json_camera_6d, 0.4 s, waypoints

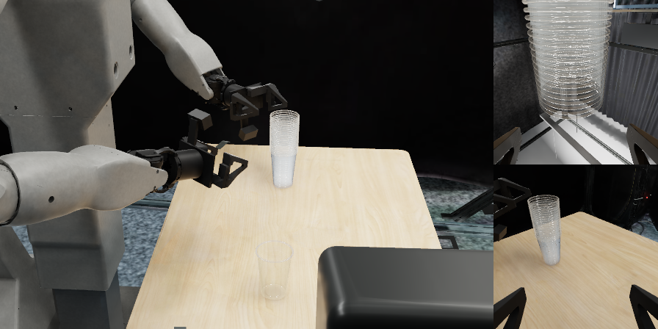R -39 -13 1316, 71 -13 69, 69 32 -65, 89. L 55 -137 1553, 64 28 -71, 76 -29 57, 88. Camera 760, 0 -89 -45
{"right": {"position": [-0.039, -0.013, 1.316], "rotation": [0.140, -0.939, -0.314, 0.690, 0.320, -0.649], "gripper": 0.089}, "left": {"position": [0.055, -0.137, 1.553], "rotation": [0.046, 0.913, 0.406, 0.764, -0.294, 0.574], "gripper": 0.088}}

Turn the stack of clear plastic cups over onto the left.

{"right": {"position": [-0.039, -0.013, 1.316], "rotation": [0.140, -0.939, -0.314, 0.690, 0.320, -0.649], "gripper": 0.090}, "left": {"position": [0.053, -0.144, 1.557], "rotation": [0.043, 0.916, 0.398, 0.759, -0.289, 0.584], "gripper": 0.090}}
